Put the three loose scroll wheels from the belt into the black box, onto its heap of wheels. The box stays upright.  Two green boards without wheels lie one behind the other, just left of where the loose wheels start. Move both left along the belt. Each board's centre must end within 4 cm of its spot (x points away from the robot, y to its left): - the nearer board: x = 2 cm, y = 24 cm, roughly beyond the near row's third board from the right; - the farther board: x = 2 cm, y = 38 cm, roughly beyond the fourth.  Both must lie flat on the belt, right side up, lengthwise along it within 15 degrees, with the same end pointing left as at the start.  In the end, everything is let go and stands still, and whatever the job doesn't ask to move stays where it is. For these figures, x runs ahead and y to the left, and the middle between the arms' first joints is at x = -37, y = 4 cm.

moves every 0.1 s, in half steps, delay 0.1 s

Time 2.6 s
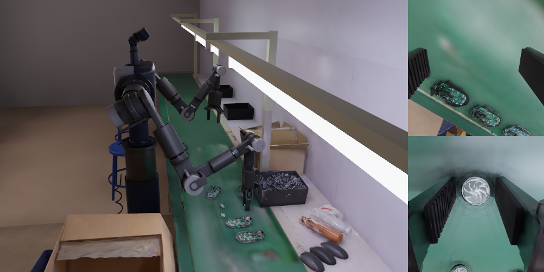C520 R553724621499600500514500401032e489670584 L516677801494600497575502434074e478654774

R500500500500500500490
R500500500500500500490
R500500500500500500490
R500500500500500500495
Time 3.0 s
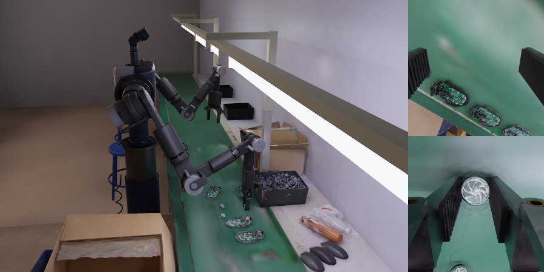C520 R553724621499600500514500401024e489670584 L516677801494600497575502434074e478654774

R500500500500500500495
R500500500500500500495
R500500500500500500505
R502472500
R502442502
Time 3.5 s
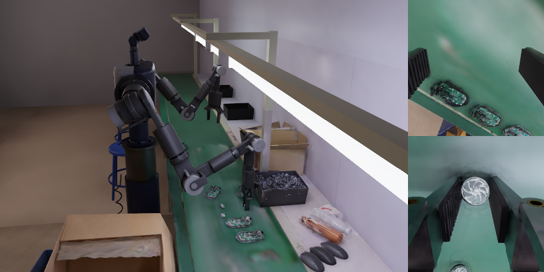C520 R552720621498600499515500401024e492668585 L516677801494600497575502434074e478654774

R515420510
R526410516
R542410528501500490500
R551416538504500486500
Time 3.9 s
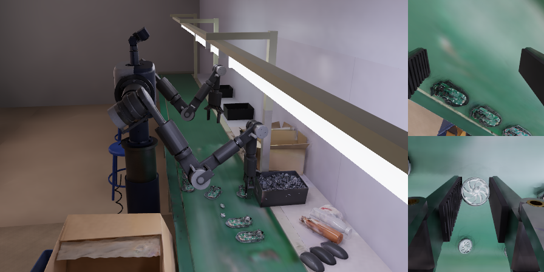C520 R557705624501600500514500401024e498662588 L516677801494600497575502434074e478654774

R558428545506500487500
R564434548506500487500e541454526
R556444545504500488500e537456524
R549450536501500490500
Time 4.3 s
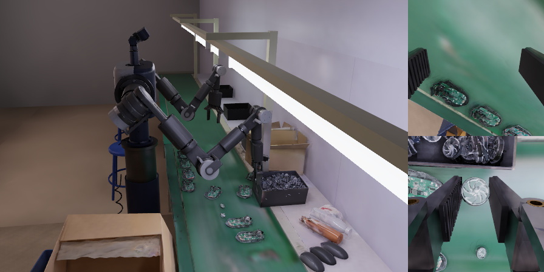C520 R568692633510599503514502401024e505655593 L516677801494600497575502434074e478654774

R527472520
R509488507
hold
hold
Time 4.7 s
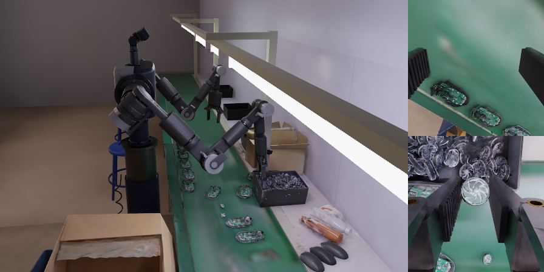C520 R573689636513599504514502401024e507652597 L516677801494600497575502434074e478654774

hold
R514520512503500496500e493508507
R544564533505500493500e478524525
R556600545503500490500e468532538
R537588538503500492500e471528532
R508544517e484514516
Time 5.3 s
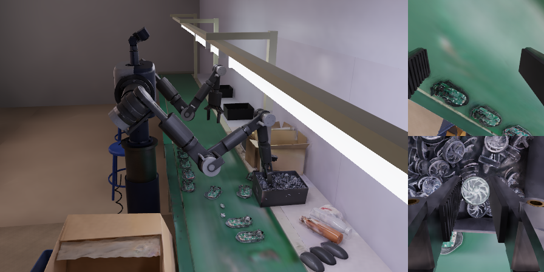C520 R582704642519598506515503401024e504655600 L516677801494600497575502434074e478654774

R497512504
hold
hold
hold
R500498500500500500533
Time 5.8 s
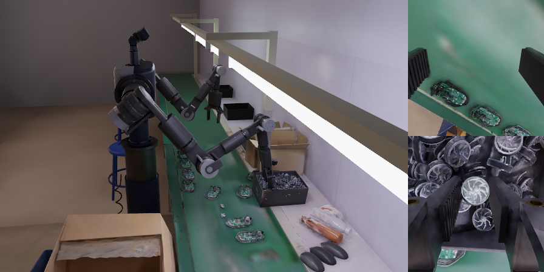C520 R582705643519598506515504401027e503657602 L516677801494600497575502434074e478654774

R500498500500500502533
R485476494500500502525
R469452489500500502508
R446442480497500506500
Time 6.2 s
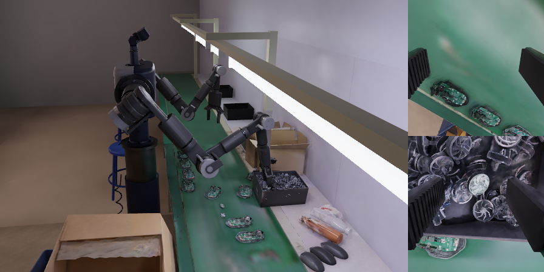C520 R576699641516598506515503401055e503656601 L516677801494600497575502434074e478654774

R429440473497500508500
R433446474497500506500
R443454475497500504500
R470476485
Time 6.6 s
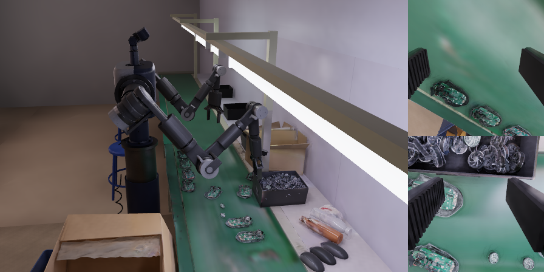C520 R564689637513599504515502401055e503656599 L516677801494600497575502434074e478654774

R493494495
hold
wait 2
R502504498e501500490
R503512496499500494500e502502460
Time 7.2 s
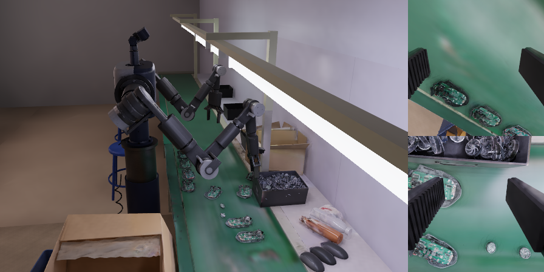C520 R563688637513599504515503401055e503657595 L516677801494600497575502434074e478654774

R493528493496498489500e499504421
R472550484493494491500e498500389
R440574471492494497500e491492365
R403596456493496507500e485484354
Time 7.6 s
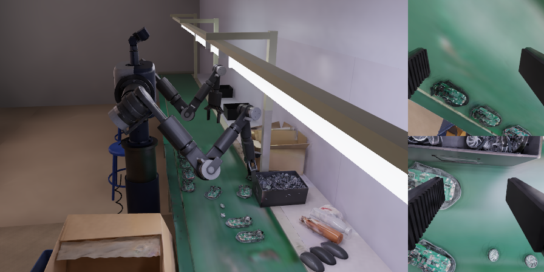C520 R554700636517598503517501401055e501655574 L516677801494600497575502434074e478654774

R372604439493498519500e478474357
R357596426494502525500e476470373
R373574429492506525500e476470401
R417546447493504517500e485478439
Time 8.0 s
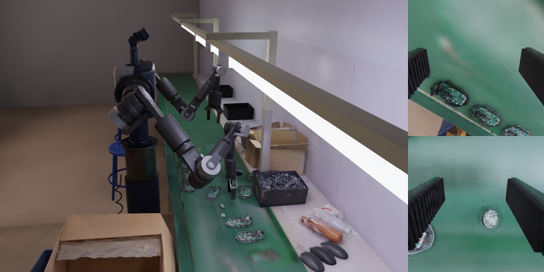C520 R529716625502600500514500401055e499652555 L516677801494600497575502434074e478654774

R467518475497502506500e494490475
R495502491
hold
hold
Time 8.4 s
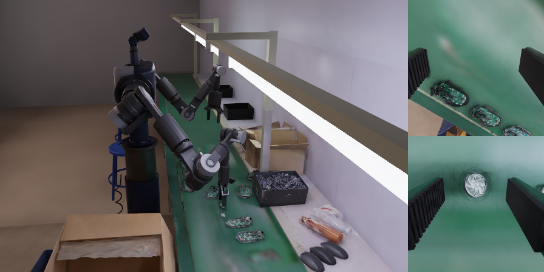C520 R525719622500600500514500401055e497650549 L516677801494600497575502434074e478654774

hold
R500510500500500500495
R498522500500500500495
R496522499500500502495
R494520499500500502490
R498514502500500500490e507488493
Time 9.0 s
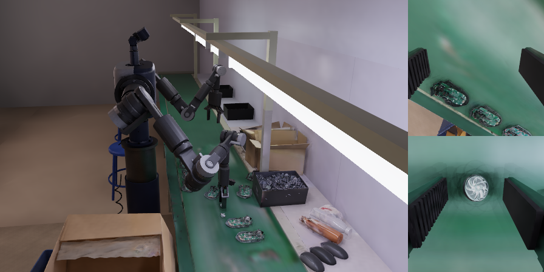C520 R525722622499600500514500401047e496650549 L516677801494600497575502434074e478654774

R498510500500498500490e509482491
R503502496498498500490
R502500498500500500490
R502500500500500500490
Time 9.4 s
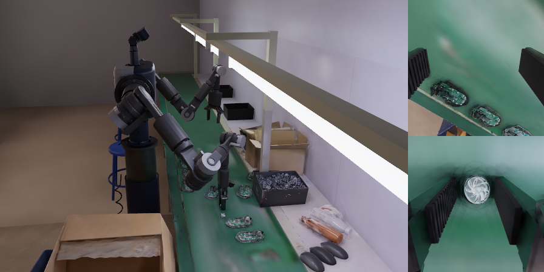C520 R525724623499600500515500401028e497649548 L516677801494600497575502434074e478654774

R500500498500500500490
R500500500500500500490
R500500500500500500490
R500500502500500500495
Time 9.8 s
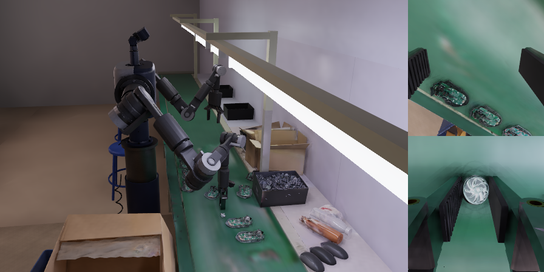C520 R525724622499600500514500401024e497649548 L516677801494600497575502434074e478654774

R500500500500500500495
R510470503500500498495
R517440507500500498505
R547432523503500494500
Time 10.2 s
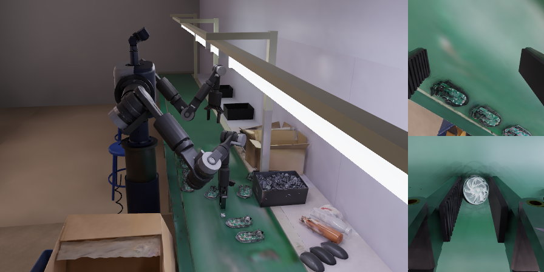C520 R526718622499600499514499401024e500647550 L516677801494600497575502434074e478654774

R571434537503500492500
R581436540503500492500e551456540
R583436542503500490500e551452540
R583436540501500490500
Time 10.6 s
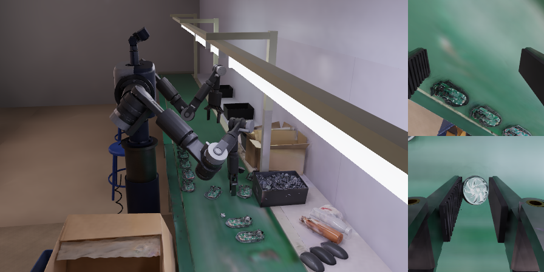C520 R543704631506600502514501401024e509639557 L516677801494600497575502434074e478654774

R581436542503500492500
R581436542503500492500
R581436542503500490500
R571442539503500492500
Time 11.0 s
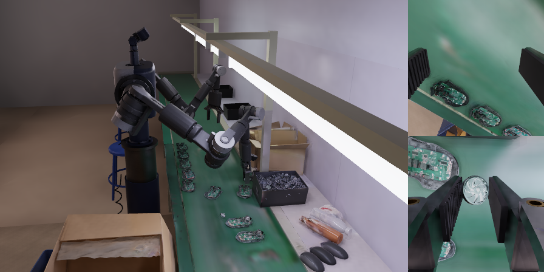C520 R557693638510599503515501401024e515632565 L516677801494600497575502434074e478654774

R564450534503500494500
R536472519
R511490508
hold
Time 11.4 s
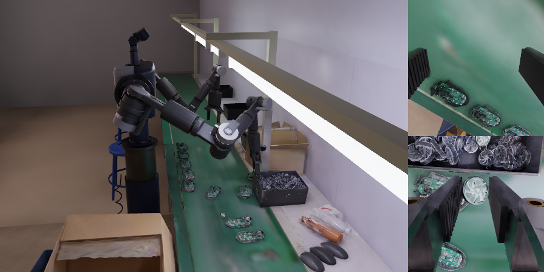C520 R566687642513599505515503401024e519628572 L516677801494600497575502434074e478654774

hold
R526516516503502496500e500510516
R580558544505502493500e496532552
R605596556503500490500e490548581
R571590543e488542569
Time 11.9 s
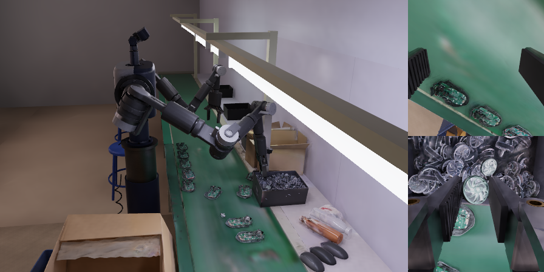C520 R581697648519598506515503401024e518632577 L516677801494600497575502434074e478654774

R519546521e493520533
R499512506
hold
hold
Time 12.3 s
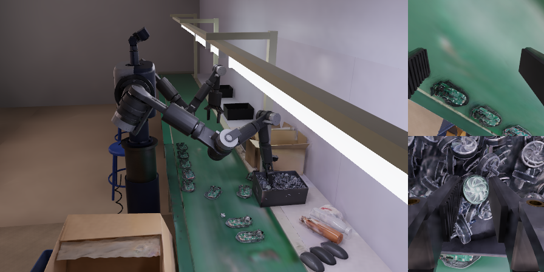C520 R584703650519598506514503401024e517635584 L516677801494600497575502434074e478654774

hold
R500498500500500498533
R500498500500500498533
R487476490500502502526
R475456478499502504508
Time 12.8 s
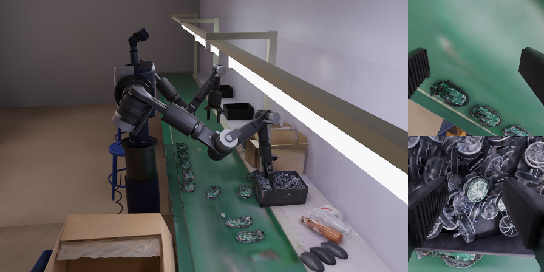C520 R582702650518598506514503401055e517635582 L516677801494600497575502434074e478654774

R459442464499502506500
R444440451499506508500
R443440445497506508500
R441442445497504508500
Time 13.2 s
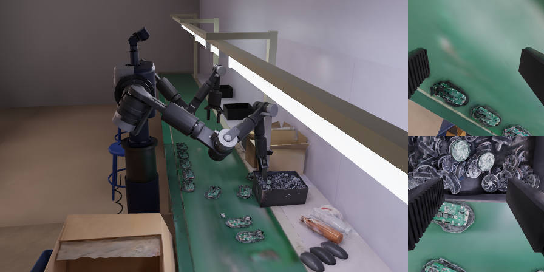C520 R569688640511599504510503401055e518632575 L516677801494600497575502434074e478654774

R448448452499504508500
R456454457499504506500
R477474476
R497492492
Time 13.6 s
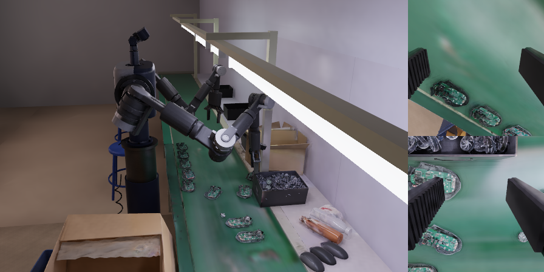C520 R562681633507600503508503400055e518631569 L516677801494600497575502434074e478654774

hold
hold
R485526482500502502500e489514480
R445592437499508510500e458542429
R385658386497512522500e419564375
